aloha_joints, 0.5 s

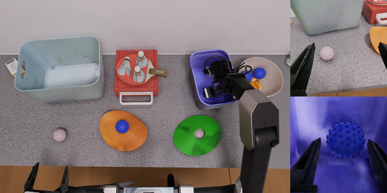R joints 7 130 -100 41 -5 -6, 453 -292 48, 23 -7 -97, 20 -97 12, 65. L joints -1 2 -1 0 -5 5, 130 316 181, 99 -9 -11, -10 -99 -7, 95. Camera 121 6 873, 36 0 -93, 0 -100 0
[-0.012, 0.039, -0.018, -0.008, -0.084, 0.087, 1.00, 0.116, 2.261, -1.748, 0.718, -0.089, -0.104, 0.68]

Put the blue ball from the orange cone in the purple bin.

[-0.012, 0.039, -0.018, -0.008, -0.084, 0.087, 1.00, 0.133, 2.142, -2.126, 1.185, 0.103, -0.229, 0.69]
